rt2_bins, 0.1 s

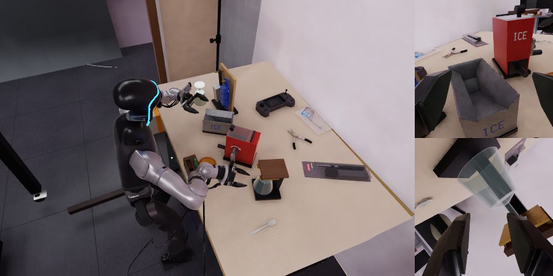R 347 -222 104, 85 -34 -41, 53 59 61, 38. L 319 199 139, 58 -81 2, -81 -58 -12, 81. Camera 29 -636 965, 23 60 -77, 93 -36 0

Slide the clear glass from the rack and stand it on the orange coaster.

0 132 125 127 106 120 141 135 128 128 128 128 128 128 0
